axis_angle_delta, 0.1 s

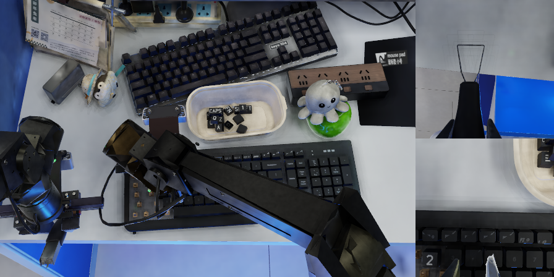R 346 91 58, 45 2 -89, 6 -100 1, 21. L 225 272 82, -11 -1 -99, 8 -100 0, 24. Camera 4 4 878, 43 3 -90, 0 -100 -3

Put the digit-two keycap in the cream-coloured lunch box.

right position: -0.2 2.0 0.2; rotation: -0.31 -0.92 -0.24 1.6; gripper: 2.1
left position: -0.2 0.1 0.1; rotation: 0.44 0.00 -0.90 1.0; gripper: 0.0
